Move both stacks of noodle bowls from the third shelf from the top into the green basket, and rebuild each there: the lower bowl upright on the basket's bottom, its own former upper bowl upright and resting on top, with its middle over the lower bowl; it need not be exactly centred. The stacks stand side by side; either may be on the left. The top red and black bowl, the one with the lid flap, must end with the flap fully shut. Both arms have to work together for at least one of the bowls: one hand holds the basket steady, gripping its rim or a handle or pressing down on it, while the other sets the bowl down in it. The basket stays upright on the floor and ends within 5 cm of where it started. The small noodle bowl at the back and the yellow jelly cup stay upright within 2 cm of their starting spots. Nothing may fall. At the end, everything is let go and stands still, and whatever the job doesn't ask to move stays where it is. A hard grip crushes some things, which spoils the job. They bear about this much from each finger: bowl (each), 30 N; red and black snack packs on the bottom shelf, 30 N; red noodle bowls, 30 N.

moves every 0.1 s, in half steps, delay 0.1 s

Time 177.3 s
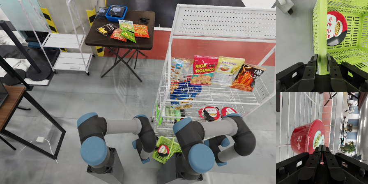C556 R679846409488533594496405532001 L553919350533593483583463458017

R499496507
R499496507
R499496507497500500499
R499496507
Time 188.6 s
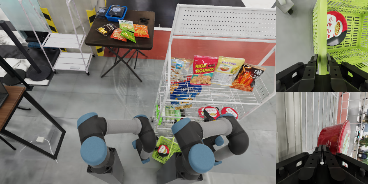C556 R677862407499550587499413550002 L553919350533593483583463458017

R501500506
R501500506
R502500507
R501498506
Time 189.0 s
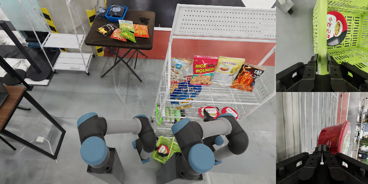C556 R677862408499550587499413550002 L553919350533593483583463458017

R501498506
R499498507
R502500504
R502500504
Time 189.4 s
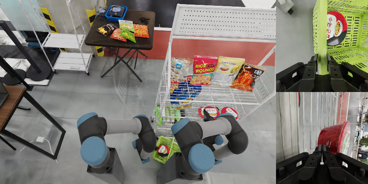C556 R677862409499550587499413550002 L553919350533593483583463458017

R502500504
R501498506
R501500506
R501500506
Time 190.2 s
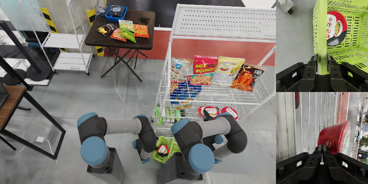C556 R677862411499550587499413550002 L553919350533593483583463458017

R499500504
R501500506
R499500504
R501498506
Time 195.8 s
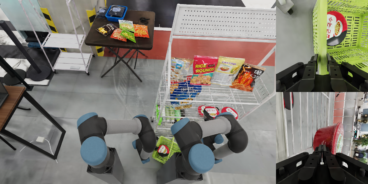C556 R677858412499546589500411547002 L553919350533593483583463458017

R508488499
R508488499
R506490499
R507490501503500500498
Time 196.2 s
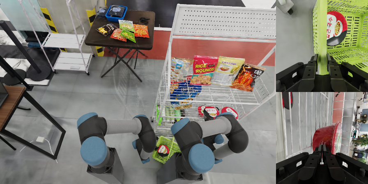C556 R677857412499546589499411546002 L553919350533593483583463458017

R507490501
R507488501
R504490501
R506488499503500500498
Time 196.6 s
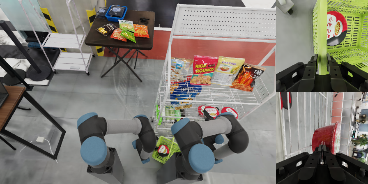C556 R677856412498545589500411545002 L553919350533593483583463458017

R506490499
R507488501
R504490501
R506492502501502498498
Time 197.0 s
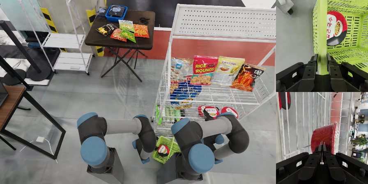C556 R677855412498544590500410544002 L553919350533593483583463458017

R504492501
R506492502503500497498
R502492501
R504490501
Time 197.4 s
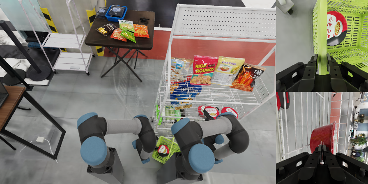C556 R677854412499543590499410543002 L553919350533593483583463458017

R503490500503500500498
R506490502
R506490502
R504494501
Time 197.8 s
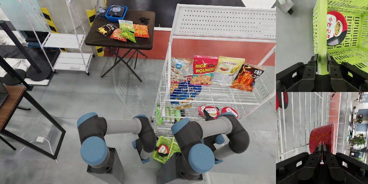C556 R677853412499542591499409542002 L553919350533593483583463458017

R504494501
R504496501
R504496501
R504496501
R504496501
R504496501
hold
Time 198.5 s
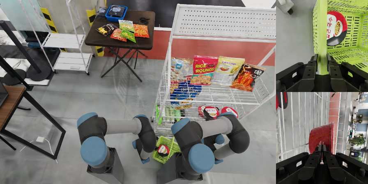C556 R677852412499542591499409542002 L553919350533593483583463458017

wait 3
R500498500
R500496500502500501498
R499494502
R500494503503500500498
R500496503
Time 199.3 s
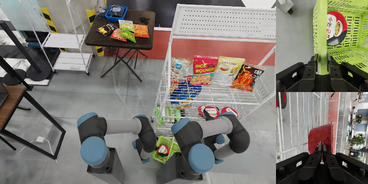C556 R678851412499541591499409541002 L553919350533593483583463458017

R500496503
R500500500
hold
hold
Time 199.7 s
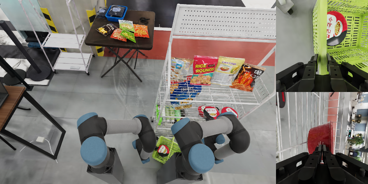C556 R678850413499541591499409541002 L553919350533593483583463458017

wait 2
R499498502
R499496502
R499494502
R499496502502500501498
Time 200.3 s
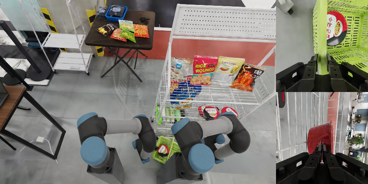C556 R678850413499541591499409541002 L553919350533593483583463458017

R499496502
R499496502
R497498500
R497496503503500500498
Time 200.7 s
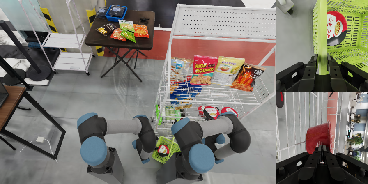C556 R678849413499540592499408540002 L553919350533593483583463458017

R497496503
R497496503
R494500501
R496498502
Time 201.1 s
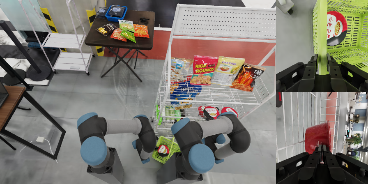C556 R679848413499539592499408539002 L553919350533593483583463458017

R497498503502500501498
R499496504
R497498503
R495500503
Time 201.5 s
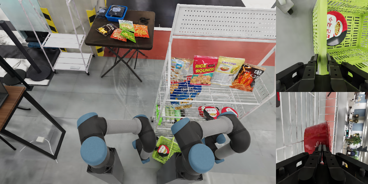C556 R679847414499538593499407538002 L553919350533593483583463458017

R496498505502500501498
R496498505
R496498505
R495502503
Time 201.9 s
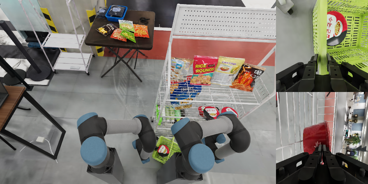C556 R679846415499537593500407537002 L553919350533593483583463458017

R496500502503500500498
R497500503
R496500505
R495502503
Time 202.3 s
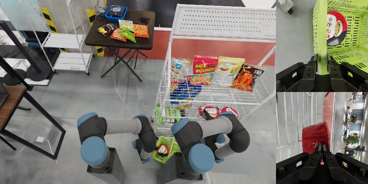C556 R679845415499536593499407536002 L553919350533593483583463458017

R494504501
R494504501
R497504500
R497504500
R497504500
R497504500
R497504500
R497504500
R496506499
R497508497502500501498
R497510497
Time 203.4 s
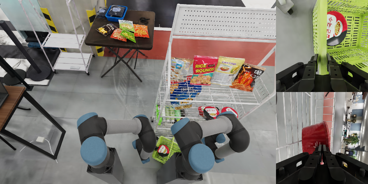C556 R679845415499535594499406535002 L553919350533593483583463458017

R495512496503500503514
R495512496502500501505
R494512495
R494512495
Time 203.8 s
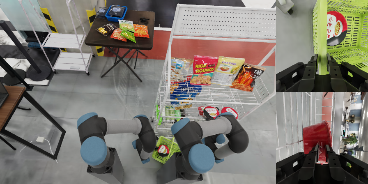C556 R679846415499534594499406534007 L553919350533593483583463458017

R494510492500500503505
R497512495502500501505
R495510493500500503510
R497512495499502502506
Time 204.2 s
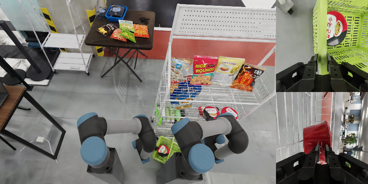C556 R679846415498533594499406533012 L553919350533593483583463458017

R495512493499502502505
R497512495500500500506
R495512496502500501506
R495512496502500501506
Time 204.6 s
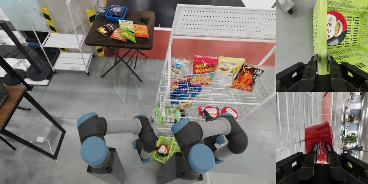C556 R679847415499533594499406533021 L553919350533593483583463458017

R497512495500502503506
R495514493499500502506
R495514496499500502505
R495514496500500500505
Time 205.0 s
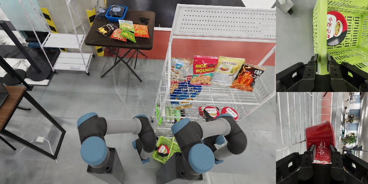C556 R679848414499533594499406533030 L553919350533593483583463458017

R495512496500500503505
R500500500500500500506
R500500500
hold
